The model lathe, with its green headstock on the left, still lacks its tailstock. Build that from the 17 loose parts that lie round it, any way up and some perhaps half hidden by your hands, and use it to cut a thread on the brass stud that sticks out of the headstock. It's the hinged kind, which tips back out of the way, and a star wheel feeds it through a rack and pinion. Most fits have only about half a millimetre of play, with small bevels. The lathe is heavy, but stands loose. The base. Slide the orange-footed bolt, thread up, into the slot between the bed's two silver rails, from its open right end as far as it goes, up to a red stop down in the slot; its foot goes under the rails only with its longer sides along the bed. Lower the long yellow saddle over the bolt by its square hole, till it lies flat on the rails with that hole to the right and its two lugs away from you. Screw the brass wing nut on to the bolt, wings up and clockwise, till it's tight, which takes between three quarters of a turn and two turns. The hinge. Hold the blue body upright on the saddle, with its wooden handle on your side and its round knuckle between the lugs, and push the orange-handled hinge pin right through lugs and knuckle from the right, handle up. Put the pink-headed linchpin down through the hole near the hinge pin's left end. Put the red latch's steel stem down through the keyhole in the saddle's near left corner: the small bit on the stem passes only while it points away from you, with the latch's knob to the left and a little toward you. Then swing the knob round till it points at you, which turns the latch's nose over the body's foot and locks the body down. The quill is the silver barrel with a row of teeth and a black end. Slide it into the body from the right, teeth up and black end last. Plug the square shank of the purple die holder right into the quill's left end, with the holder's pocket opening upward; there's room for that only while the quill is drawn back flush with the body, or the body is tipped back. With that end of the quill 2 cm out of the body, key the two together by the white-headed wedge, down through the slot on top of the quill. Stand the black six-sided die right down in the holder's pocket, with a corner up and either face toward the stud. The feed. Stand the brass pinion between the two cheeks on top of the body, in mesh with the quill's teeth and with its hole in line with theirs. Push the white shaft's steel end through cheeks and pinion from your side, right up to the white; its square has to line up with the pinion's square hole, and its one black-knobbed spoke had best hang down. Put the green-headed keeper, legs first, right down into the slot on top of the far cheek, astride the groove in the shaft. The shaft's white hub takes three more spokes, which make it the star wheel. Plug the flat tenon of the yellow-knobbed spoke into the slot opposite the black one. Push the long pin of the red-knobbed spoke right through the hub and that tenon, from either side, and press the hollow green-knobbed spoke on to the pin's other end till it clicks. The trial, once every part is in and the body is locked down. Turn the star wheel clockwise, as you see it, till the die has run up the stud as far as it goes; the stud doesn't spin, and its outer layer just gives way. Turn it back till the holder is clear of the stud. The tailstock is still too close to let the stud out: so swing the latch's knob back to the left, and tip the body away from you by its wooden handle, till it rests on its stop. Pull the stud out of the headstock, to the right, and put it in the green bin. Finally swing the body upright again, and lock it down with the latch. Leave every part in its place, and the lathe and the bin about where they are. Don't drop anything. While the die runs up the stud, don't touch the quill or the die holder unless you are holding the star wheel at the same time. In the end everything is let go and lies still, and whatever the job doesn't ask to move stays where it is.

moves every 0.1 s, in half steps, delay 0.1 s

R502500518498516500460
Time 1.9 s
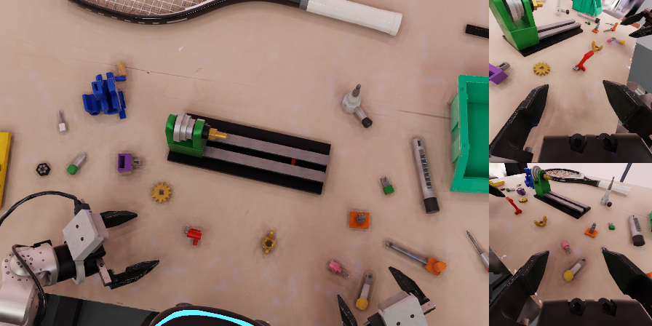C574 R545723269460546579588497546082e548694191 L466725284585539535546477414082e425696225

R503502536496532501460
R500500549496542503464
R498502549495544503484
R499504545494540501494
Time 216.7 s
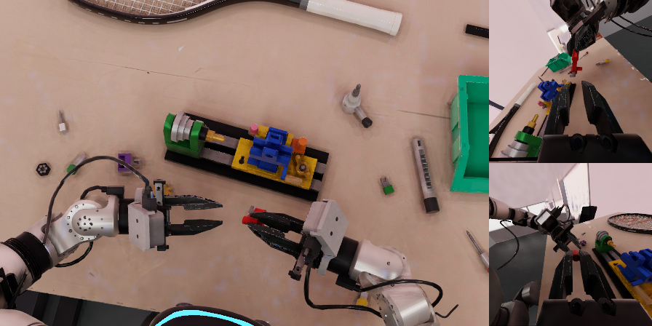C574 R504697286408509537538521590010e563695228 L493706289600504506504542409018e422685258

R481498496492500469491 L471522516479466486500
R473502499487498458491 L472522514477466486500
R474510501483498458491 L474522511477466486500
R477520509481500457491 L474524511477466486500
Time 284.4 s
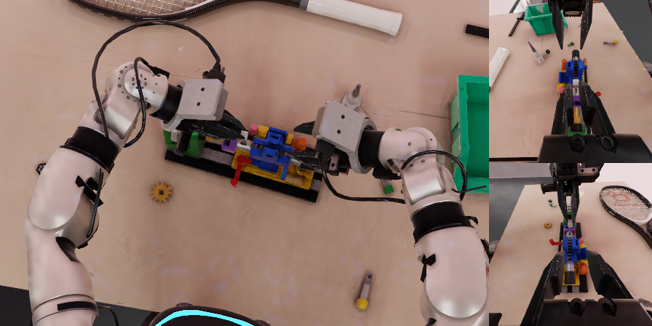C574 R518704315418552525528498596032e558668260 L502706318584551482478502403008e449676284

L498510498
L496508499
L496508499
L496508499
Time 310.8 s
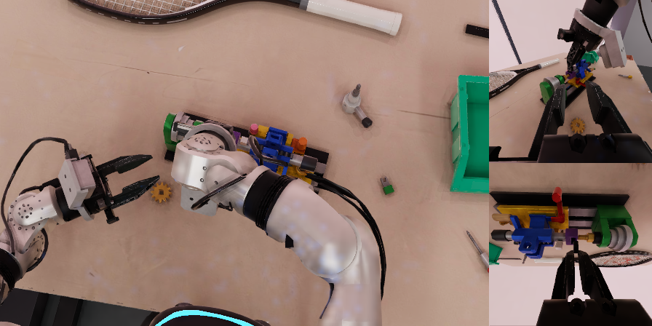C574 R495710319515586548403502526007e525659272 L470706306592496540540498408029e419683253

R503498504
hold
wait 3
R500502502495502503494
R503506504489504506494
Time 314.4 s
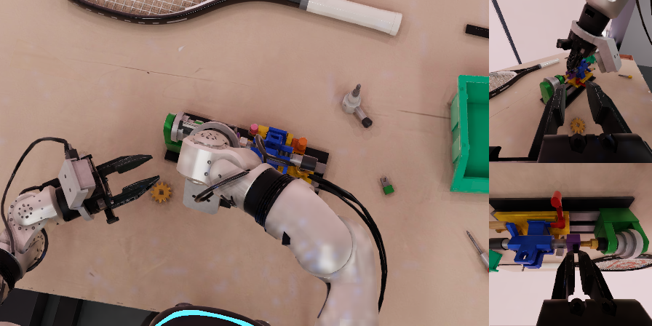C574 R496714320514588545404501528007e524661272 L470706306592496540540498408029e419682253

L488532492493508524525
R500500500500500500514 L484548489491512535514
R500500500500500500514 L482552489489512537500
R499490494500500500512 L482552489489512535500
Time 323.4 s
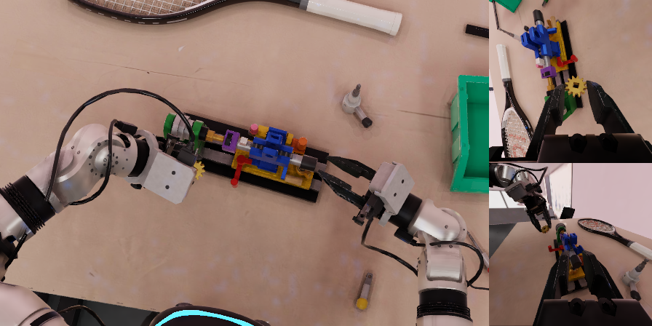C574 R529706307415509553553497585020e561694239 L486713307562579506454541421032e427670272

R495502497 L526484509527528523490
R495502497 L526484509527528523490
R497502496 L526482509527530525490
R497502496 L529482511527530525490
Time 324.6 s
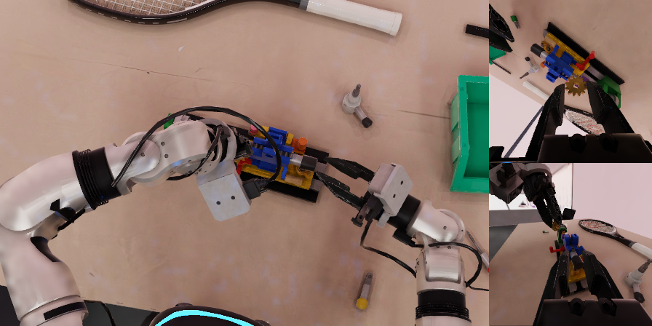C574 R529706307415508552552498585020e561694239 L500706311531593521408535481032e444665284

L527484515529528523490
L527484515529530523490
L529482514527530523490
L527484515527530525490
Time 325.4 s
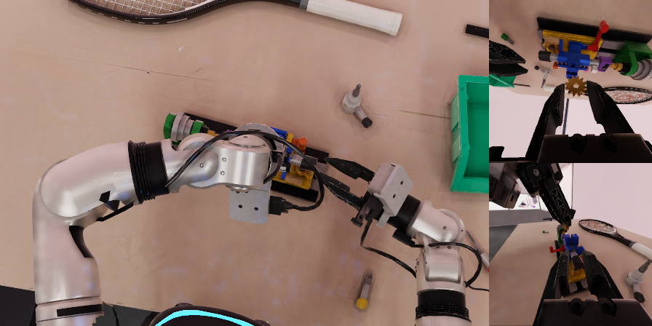C574 R529706307415508552552498585020e561694239 L508703314517591539402511518032e457660286

L520490510519518514490
L512496510512510508490
L507504507507504503490
L505506507
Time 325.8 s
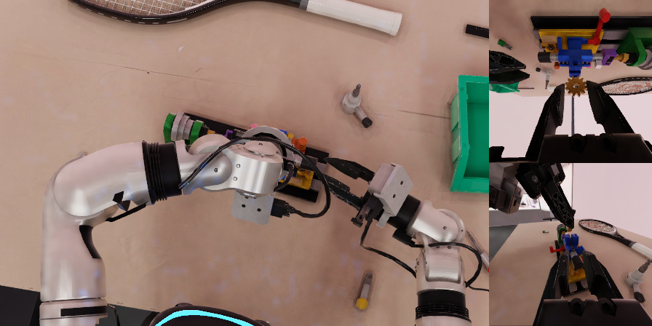C574 R529706307415508552552498585020e561694239 L510703315514589543403503526032e460660287

L505508503e502496500
L505502503e502492500
L505498503
L506494501
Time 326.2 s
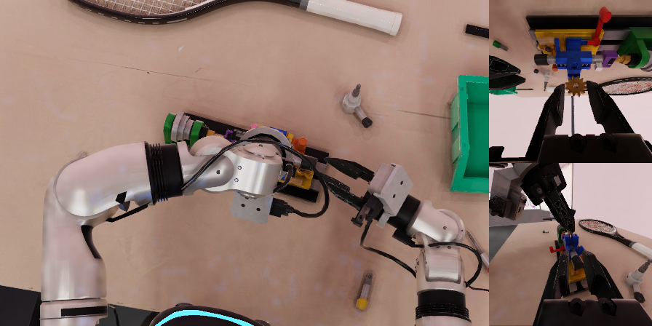C574 R529706307415508552552498585020e561694239 L510705315514589544403502526032e460660287

L507490503
L507490503
L507490503
L506492501
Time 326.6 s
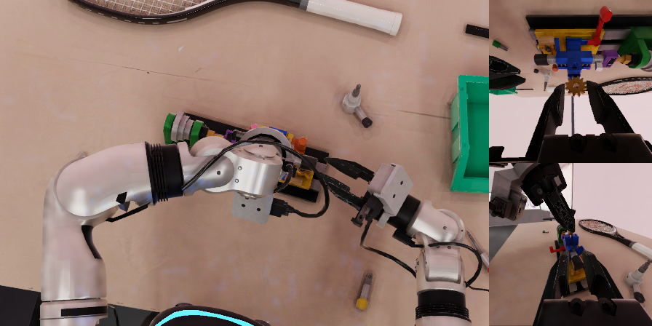C574 R529706307415508552552498585020e561694239 L510705315514589544403502526032e460660287

L504494501
L504496499
L502496500
hold
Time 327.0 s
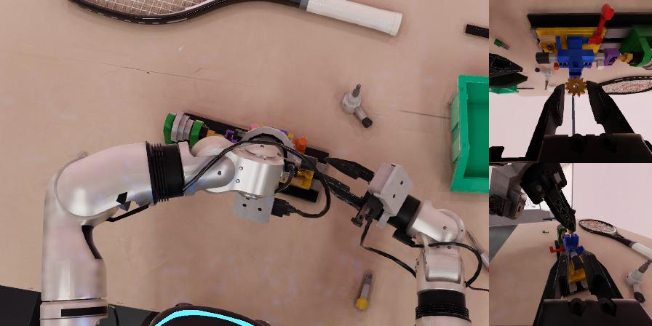C574 R529706307415508552552498585020e561694239 L511705315514588545404503526032e460659286

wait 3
L498504500502502502490
L498506500503502505490
L498506500503502505490
L496506501
L496502503
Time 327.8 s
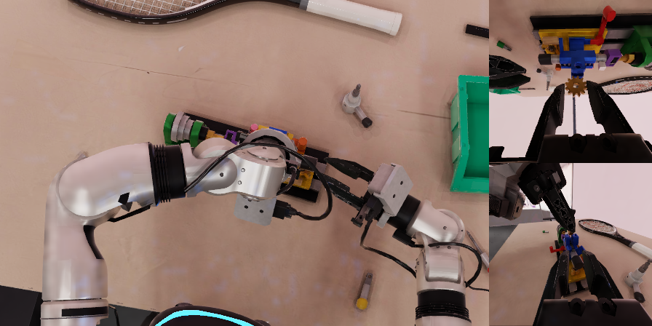C574 R529706307415508552552498585020e561694239 L511705315514588544404502527032e461659287

L496502503
L496502503
L496502503
hold
hold
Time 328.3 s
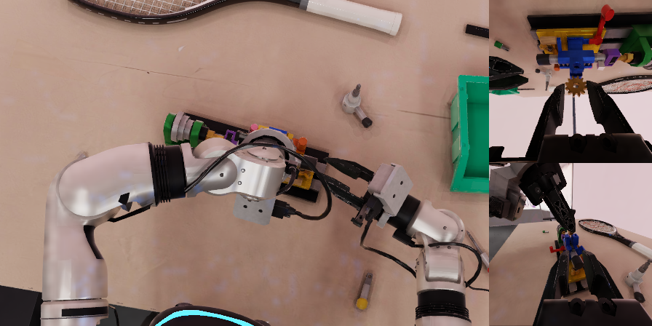C574 R529706307415508552552498585020e561694239 L511705315514588545404501527032e461660287

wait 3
L498504502
hold
hold
L500504500
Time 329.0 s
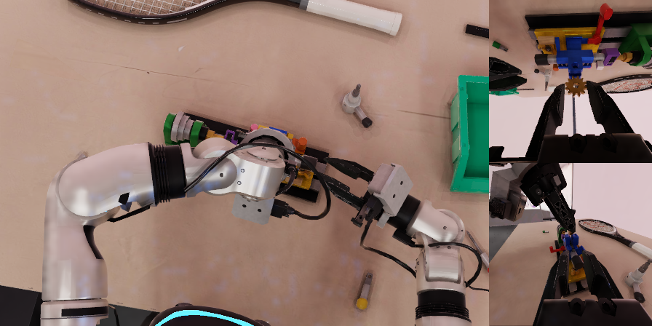C574 R529706307415508552552498585020e561694239 L511705315513588546404500527032e461660287

L500506500
L500508500
L500508500
L502508500
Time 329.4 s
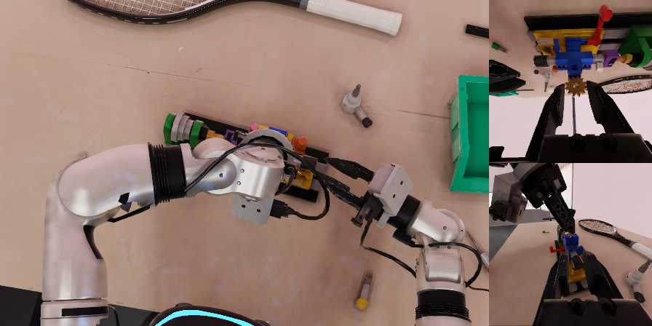C574 R529706307415508552552498585020e561694239 L510706315513588545404500527032e460660287

L502508500
L502506500
hold
hold
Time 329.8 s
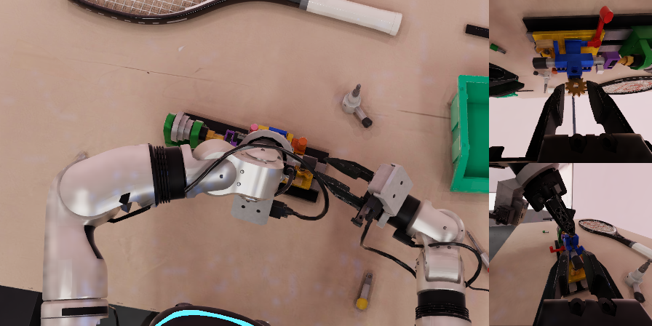C574 R529706307415508552552498585020e561694239 L510707315513588545404500527032e460661287

hold
L502506498
L502512500
L502516500
L504514497
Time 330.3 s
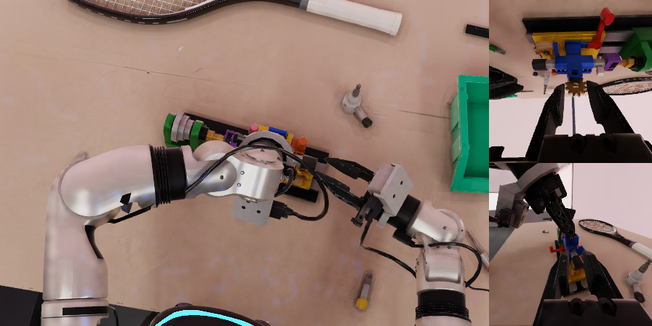C574 R528706307415508552552498585020e561694239 L511709315513588545404500527032e461662287

L502514500
L502516500
L502514500
L500512500
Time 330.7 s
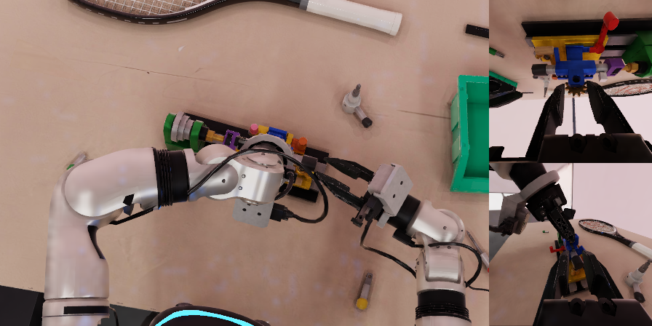C574 R528706307415508552552498585020e561694239 L511712315513588545404500527032e461663287

L500512500
L500508500
L502504500
L502504498
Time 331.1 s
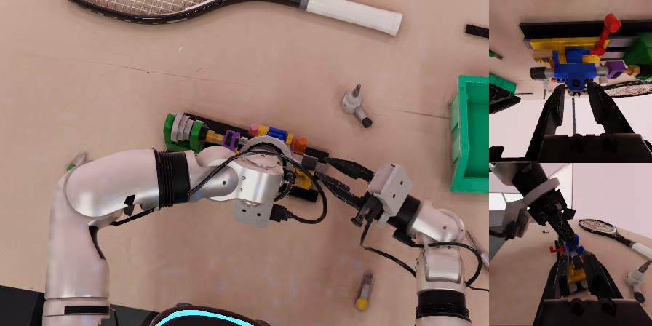C574 R528706307415508552552498585020e561694239 L511712315513588546404500527032e461664287

L502504498
L502504498
L502504498
L502504498
L500500500
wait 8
R504496499493514497518
R507492496489528496518
R508488500485536495510 L500500500500500500514
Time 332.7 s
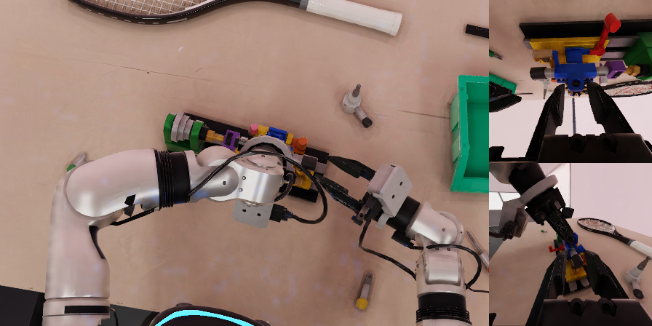C574 R529707307418511556556500583032e562694237 L511713315513588546404500527032e461664287

R508482511487540496500 L500500500500500500513
R512488518487540496500 L499488494500500500512
R514494520485540497500 L496478489
R517498523485540497500 L496458478
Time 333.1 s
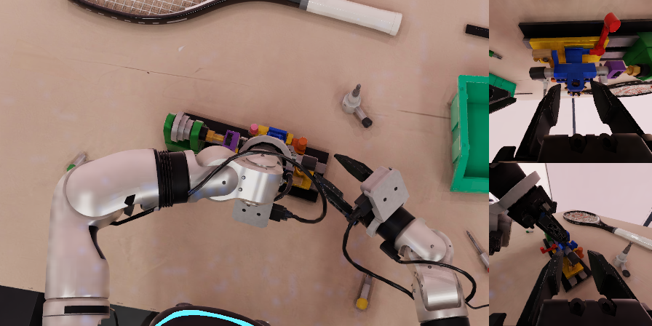C574 R530706308433519572574504567037e565692230 L510712315513588546404500527043e461663287

R519502523483540497500 L496444470
R520506527483542495500 L495456476488490492500
R520508529483542495500 L495476485479480486500
R519508533485540497500 L495492493472472481500
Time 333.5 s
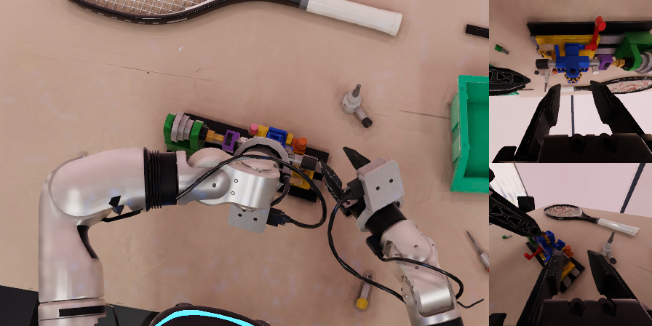C574 R533708312453529584588507547037e565692231 L509705312513589545403502524044e458660286

R521512533485540497500 L493496497469468480500
R522514536485540495500 L493496497469468478500
R522518536483540495500 L495496497469468478500
R522524540481540496500 L495494497469468478500e485494499
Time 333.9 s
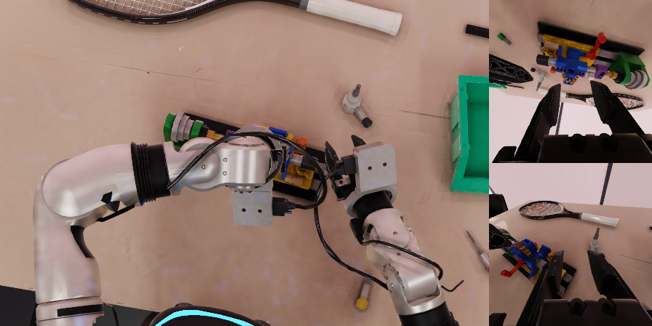C574 R536709319475536590597508524037e561695236 L507705312516593532401515505044e456661286

R527530542480542494500 L497494496469470478500e487494498
R527532545480542494500 L495496497469468478500
R528534547480542494500 L495498497469468478500
R528538549482538493500 L496496499469470478500
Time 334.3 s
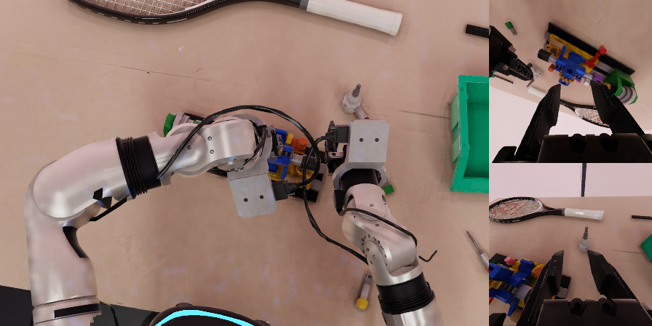C574 R539713328500547588600507496037e554696247 L506705312523596518406527480044e453661286

R528536547484532493500 L498492500474474481500
R528530539488526492500 L500492500478480484500
R519516523495516495500 L500492498476476482500
R510506508499508496500 L496494499474472481500
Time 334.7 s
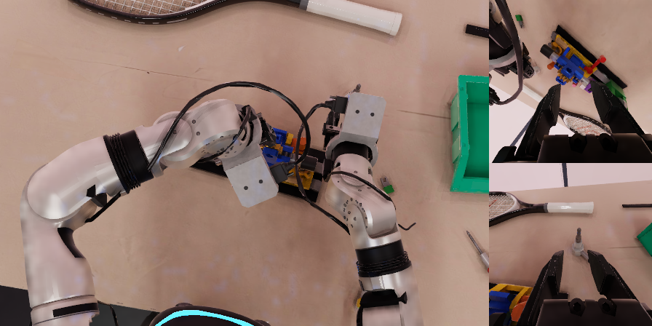C574 R542719335514554583598504480037e548695254 L505705312530595509413531463044e451663286

R503494505 L496494499469468478500
R501494504 L498492500469470478500
R499494504 L498490500469470478500
R499492504 L498490500471468477500
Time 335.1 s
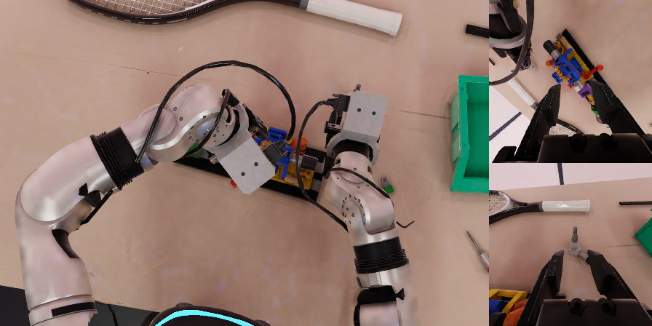C574 R543719335516554583598504479037e548695255 L504705312538592500424532444044e449665285

R499494504 L496490499469468478500
R498494502 L498490500469468476500
R498496502 L498488500469470476500
L498488500471468475500
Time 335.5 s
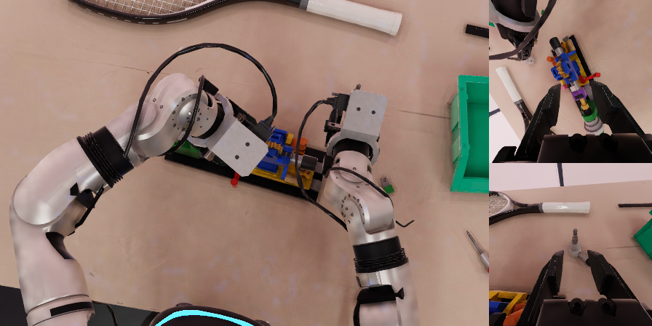C574 R543719335516553583598503479037e548695255 L502705313549587493440528425044e447667285

L498488500471470477500
L498488500471470477500
L498488500469470476500
L496488503469468476500
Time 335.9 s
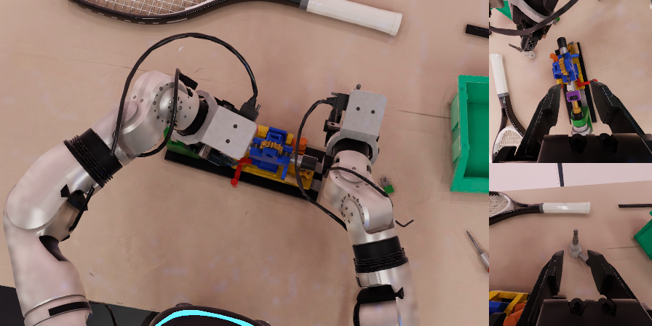C574 R543719335516553583598503479037e547695255 L501705313562578490461519410044e444669283

L498488502471468475500
L498486502471470475500
L496486503471470475500
L498486500471470475500
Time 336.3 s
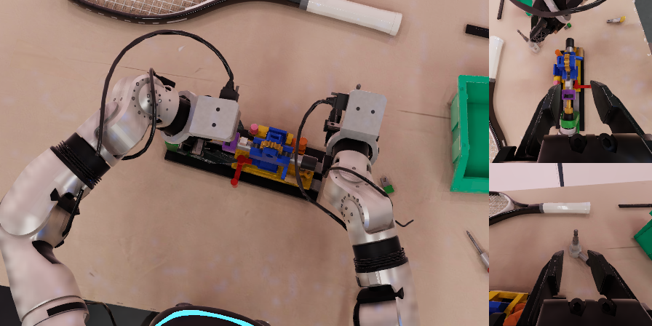C574 R543719335516553583598503479037e547695255 L500705314572569490479508402044e442672282

L498488500480480484500
L504486497490492490500
L507488496497500495500
L505490497
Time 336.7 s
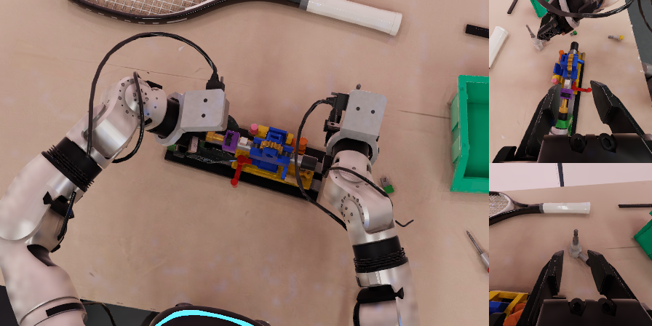C574 R543719335516553583598503479037e547695255 L499705315577563492491498400044e440673281

L505490497
L505488497
L505490497
L504494497
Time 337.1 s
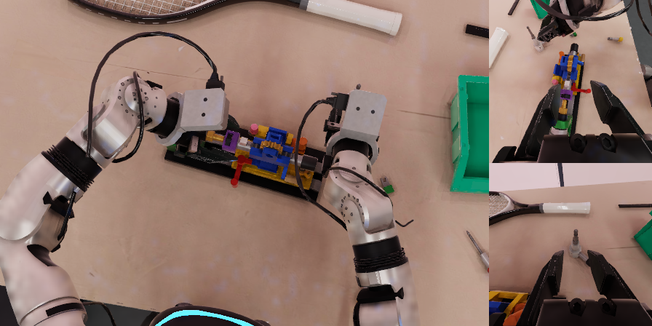C574 R543719335516553583598503479037e547695255 L499704314578562492491498400044e440673281

L502496498
hold
hold
hold
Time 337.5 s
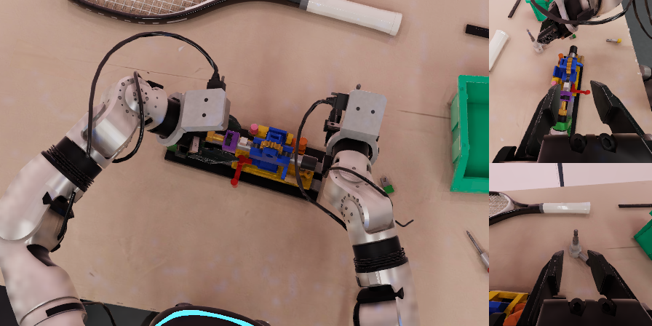C574 R543719335516553583598503479037e547694255 L500704314578562491491498400044e440673281

hold
R505492513501500496500
R508486529504500491500
R510506531502502491500
R511530522
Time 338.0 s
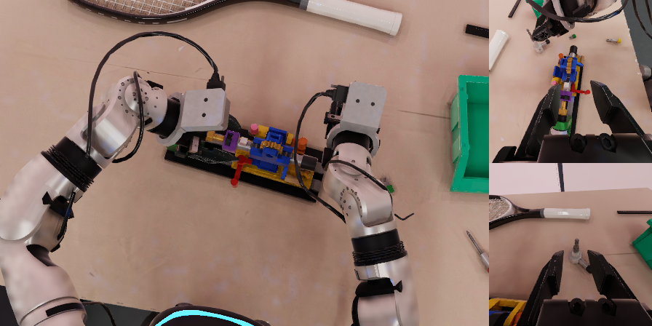C574 R543716339518550585598500479037e546693257 L500703314578562492491498400044e440673281

R509538515
R509530515
R506524511
R506522509
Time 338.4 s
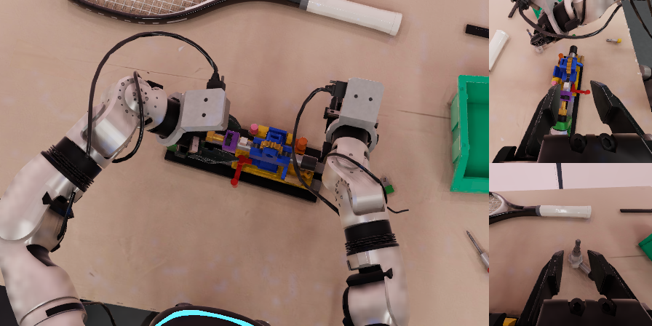C574 R544722342519551584598500478037e543692260 L500703314578562492491498400044e440673281

R505518507
R505516507
R504516507
R504518507
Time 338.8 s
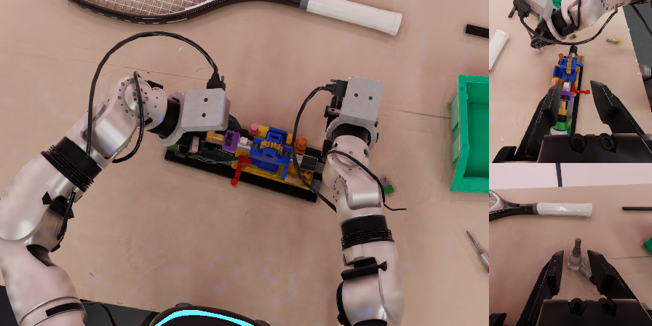C574 R545724343519551584598500478037e542691261 L500703314578562492491498400044e440673281

R503514504
R504508501
R502502500500498498464
R502502500500498498464
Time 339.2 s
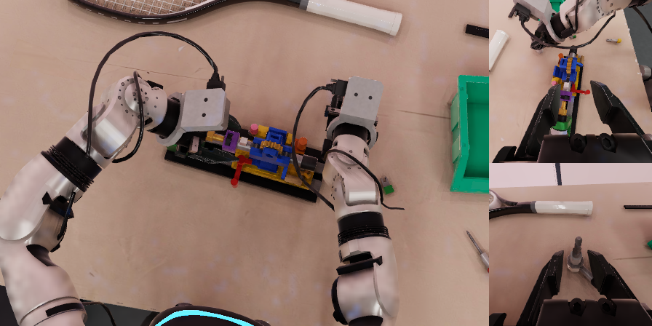C574 R545726344519551584598500478023e540690262 L500703314578562492491498400044e440673281

R500502500500498498477
R502502500500500498486
R502502500500500500486
R502502498498500500486
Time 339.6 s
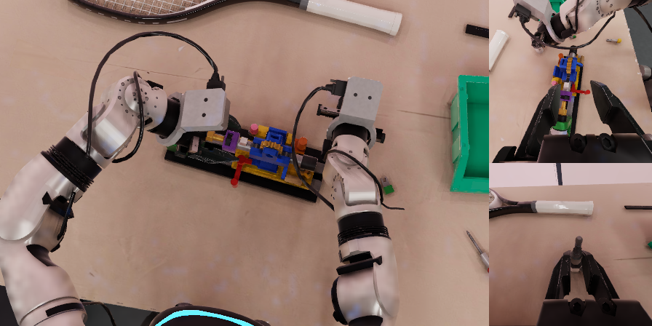C574 R545726344519550584598500479015e540690262 L500703314578562492491498400044e440673281

hold
hold
hold
hold
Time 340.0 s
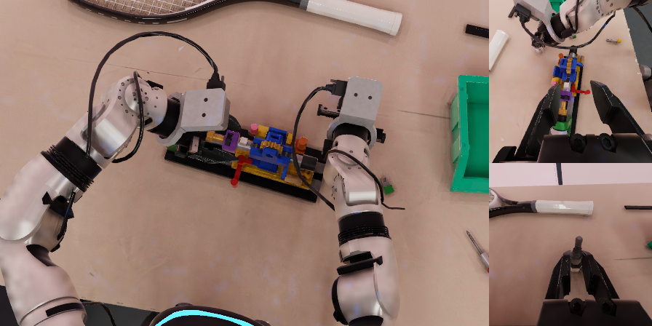C574 R545726344518551584598499479015e541690262 L500703314578562492491498400044e439673281

R500490498 L497492486491498487500
R500478498 L494482473483496477500
R497458496 L494480462475494468500
R497444495 L498480462474496464500
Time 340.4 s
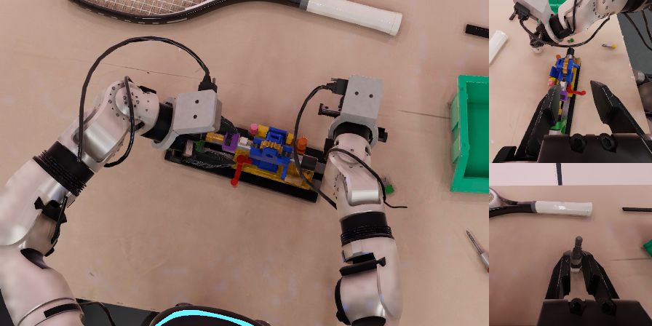C574 R545724343519551584598498479015e542690261 L499702311583555490493492401044e437674279

R486436480504490509490 L500484461474496462500
R473436469507480517490 L498484462476494462500
R461440459511472524490 L498486460476494462500
R453440457514466528490 L498488460476494462500
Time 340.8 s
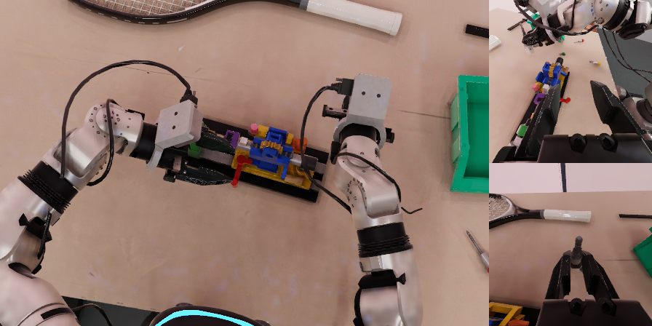C574 R544715339512551585599502485015e548691258 L498701305593535486494478403044e432678274

R452446455514464530490 L498490462476496462500
R452448453515464532490 L497492464476494464500
R454452452515466532490 L495494464474494464500
R456452452515466532490 L496498462474494464500
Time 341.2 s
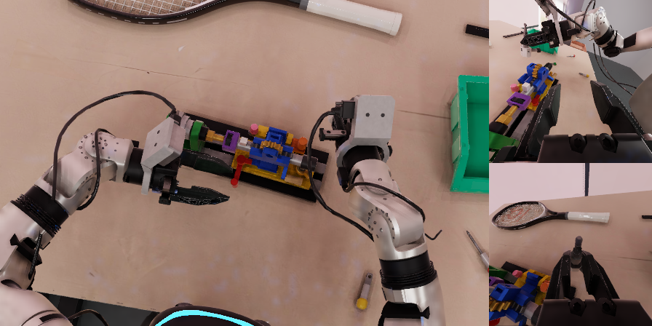C574 R535707329483545587598519509015e556693249 L497701297599511487491462408044e428684267

R460454453517466531490 L496500462474494462500
R460456451515466532490 L496504460476496462500
R464458452517466531490 L494510460474494462500
R464460452517466531490 L492516461474494464500
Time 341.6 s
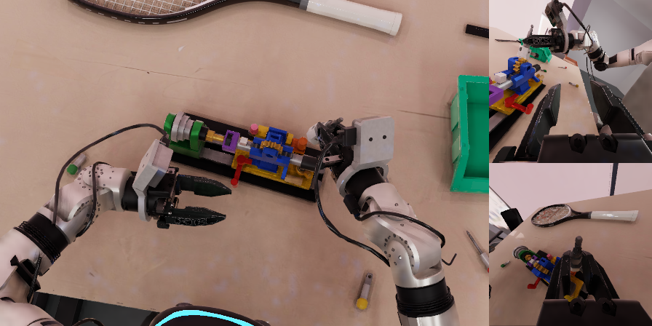C574 R529703321460537584590532529015e559694243 L496701291599490490486452413044e427689262

R466464452517468531490 L493512475483496477500
R466466452515468532490 L496506489492498489500
R468468451515468532490 L499504494
R470470451514468530490 L499506494
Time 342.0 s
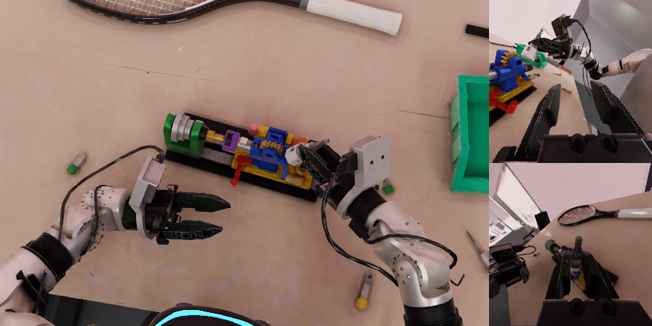C574 R521699311435522573573545551015e561695236 L495702288597477493482447417044e427693258

R471474449514470530490 L499506494
R472478451514470530490 L499506494
R472484451516470529490 L501506494e502510491
R469488449514468528490 L501504496e503508493
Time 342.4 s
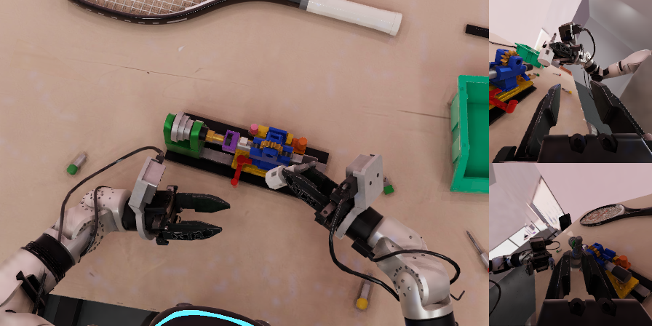C574 R514696302419504559552552568015e561697232 L495703288597476494482446418044e427694257

R474498452511470526490 L502504498
R478500460509474525490e482520489 L500502498
R483502467508480521490
R489506474507486515490
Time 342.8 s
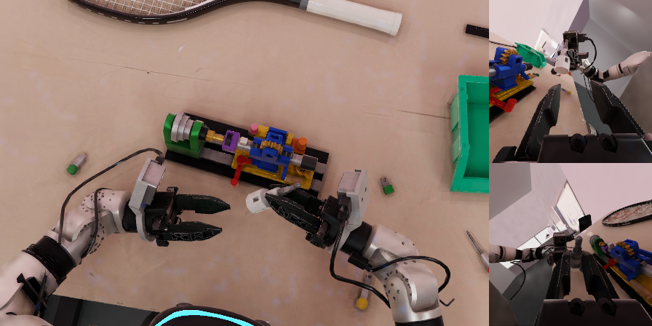C574 R509696295411491544533554577015e559699231 L495703288597476494482446418044e427694257

R494506481504490511490
R495508485504492511490
R495508487502494510490
R495508487502494510490
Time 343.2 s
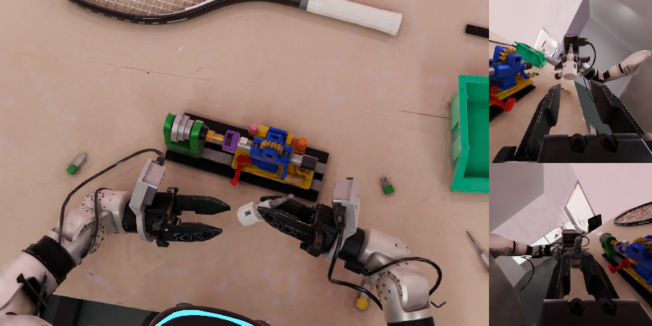C574 R507697291408484536523553581015e557701231 L495703288597477494482446418044e427694257

R495508487502494510490
R497508486502494510490
R500506492501498506490
R504504497
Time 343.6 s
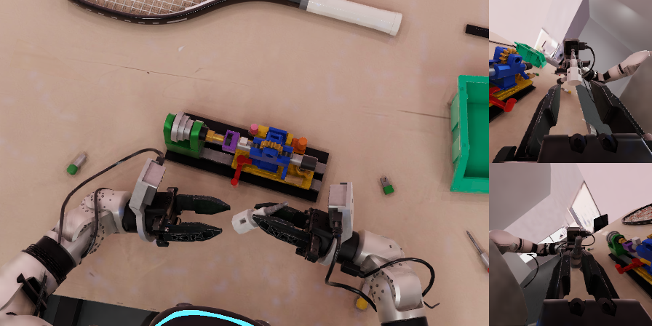C574 R505698289407480531517553583015e556702231 L495703288597476494482446418044e427694257

R504502499
R504500499
R504500501
R504500501
R504498501
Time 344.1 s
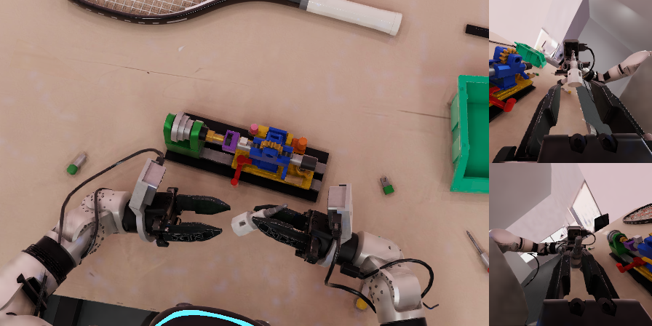C574 R505698288407480531516553583015e556702230 L495703288597476494482446418044e427694257

R504498501
R504498501
hold
hold
